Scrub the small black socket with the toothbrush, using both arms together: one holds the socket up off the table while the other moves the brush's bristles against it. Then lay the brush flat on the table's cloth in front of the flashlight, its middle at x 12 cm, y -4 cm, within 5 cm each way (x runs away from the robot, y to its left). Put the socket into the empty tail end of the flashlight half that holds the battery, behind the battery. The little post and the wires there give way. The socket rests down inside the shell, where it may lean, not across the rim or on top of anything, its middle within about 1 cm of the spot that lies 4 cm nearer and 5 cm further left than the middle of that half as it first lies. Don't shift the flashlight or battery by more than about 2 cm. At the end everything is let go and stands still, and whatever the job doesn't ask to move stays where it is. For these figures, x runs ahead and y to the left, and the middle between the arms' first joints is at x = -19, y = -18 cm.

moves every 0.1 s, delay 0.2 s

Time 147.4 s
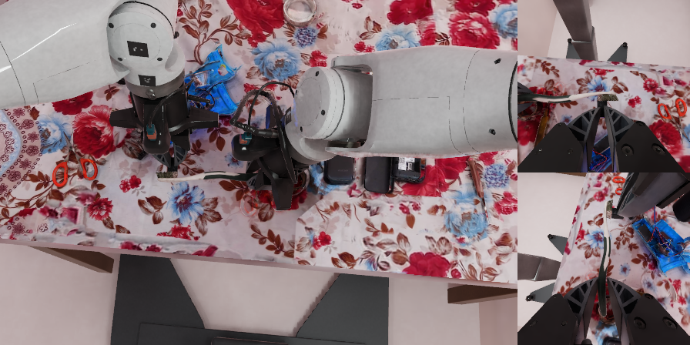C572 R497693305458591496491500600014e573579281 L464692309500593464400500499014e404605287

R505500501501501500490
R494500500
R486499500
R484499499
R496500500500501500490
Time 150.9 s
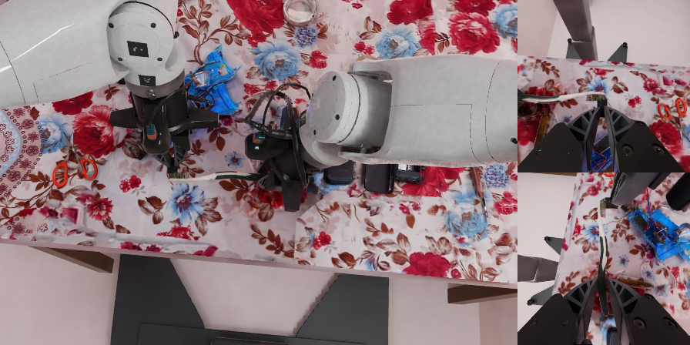C572 R500693305458591499499500600014e577580279 L464692309500593464400500499014e404605287

R496499500
hold
hold
R491504489500501500490 L499500510501496497490
R483508478500503500490 L498500520501492495490
R465516478499505500490 L488502526502485491490
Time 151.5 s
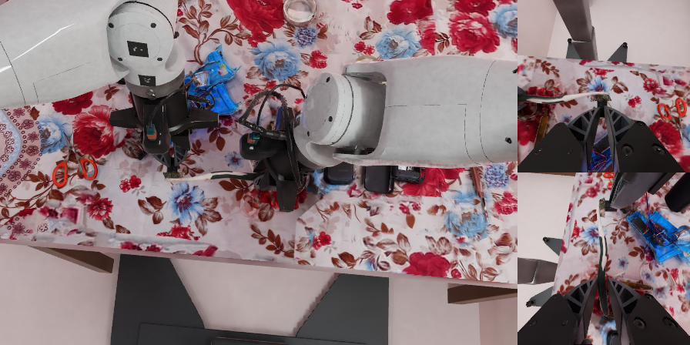C572 R496694304459591502502499600014e574584281 L464692312504593465400503496014e402605285

R452522488499507501490 L482503525503480488490e476494484
R456524495499506501490 L472506522503478488490e470495478
R468525497499506500490 L470506521504479489490
R484523499500504500490 L477511517504481490490
R493521498 L484515512504483491490
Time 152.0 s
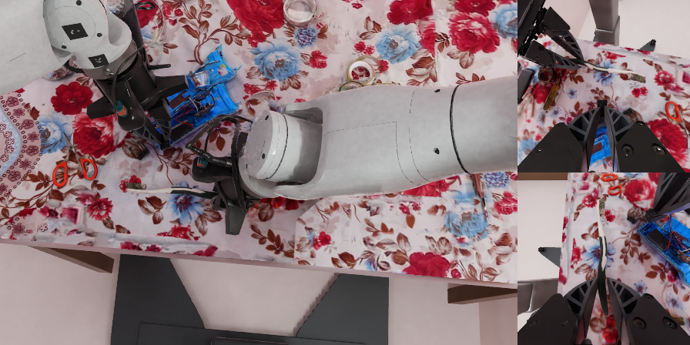C572 R479704300459591505513500599014e566593285 L457693322531591474408522468014e395605280

R500516501 L492517508503486493490
R501513500 L495516505503489495490
R501507501 L498509502502494497490
R501503500 L498503500
hold
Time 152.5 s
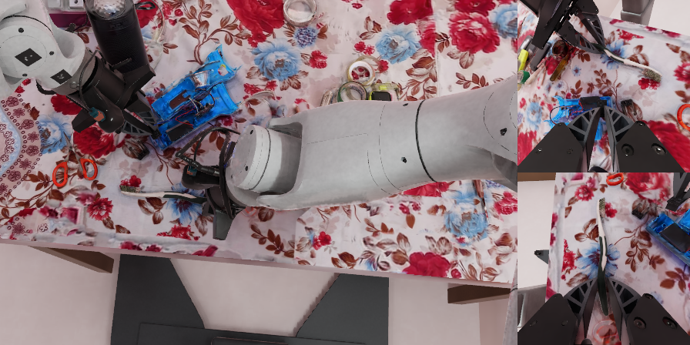C572 R477711300458591505514500599014e562600286 L453700326546588487420534450014e388608273

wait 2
R501501500500499500514 L501502502
R501501500500499500514 L502506503
R501497501500500499512 L503508502
R501493501 L503509502
R499489500 L502509501
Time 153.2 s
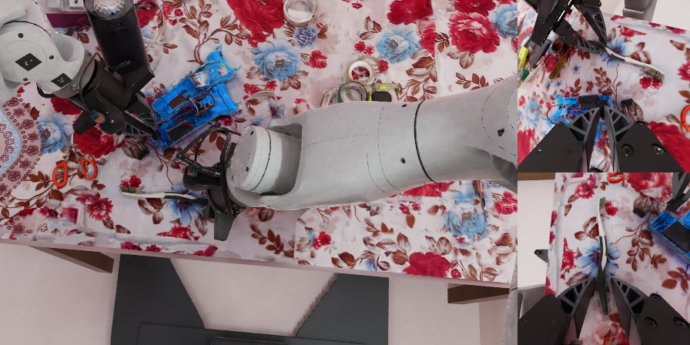C572 R478711300459591505513500599027e562599286 L454702327546588488421535450014e388609273

R499489500 L502510500
R499490501 L501509499
R500490501 L501507499
R500493500 L500504499
R500496500 L500502499
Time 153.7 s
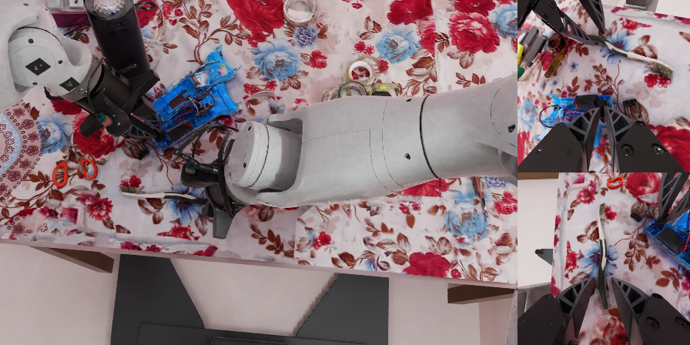C572 R477707300459591505513500599028e563597286 L455706328547588488421535450014e390611274

hold
R500498501
hold
hold
hold
hold
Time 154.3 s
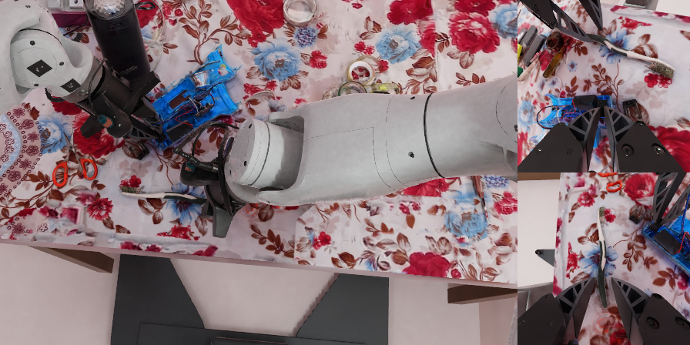C572 R477706300459591505513500599028e563597286 L455706327547588487421535450015e390611274

L500500500499500500514
L500500500499500500508
L500500500500500500505
hold
hold
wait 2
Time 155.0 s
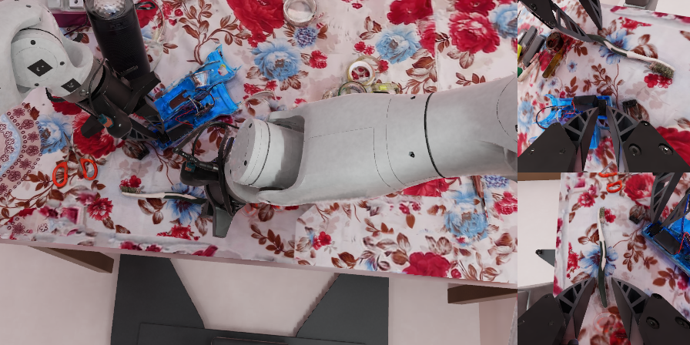C572 R477706300459591505513500599028e565595285 L455706327547588487421535450022e390610274

R500490500 L500492501
R500479500 L500484501
R513467501 L498471497
R527462499 L497462492
R540463500 L494459485
R546468498 L493460480
R542475499 L493467481
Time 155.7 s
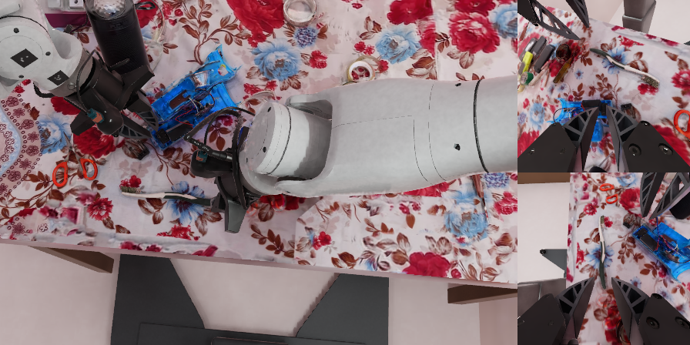C572 R489689299459591505513500599028e575585280 L453691322546587486421534450022e384605269

R534479499 L494473484
R519489500 L496485492e492499487
R507497500 L498494499e497503494
R501501499
hold
